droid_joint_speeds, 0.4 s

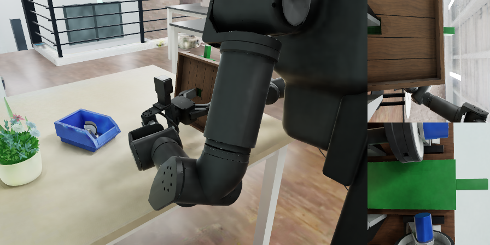R joints -24 -36 57 -87 -45 -24 50, 358 28 177, 0 99 13, 100 0 -1, 82. L joints 7 25 -15 -100 31 -11 -73, 303 44 187, 0 -98 19, -100 0 1, 97. Camera -322 627 551, 69 -54 -47, -62 -79 0

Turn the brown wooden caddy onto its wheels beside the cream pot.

[0.00, 0.00, 0.00, 0.00, 0.00, 0.00, 0.00, 0.62, -0.02, -0.03, -0.04, -0.02, -0.04, 0.02, 0.05, 0.09]
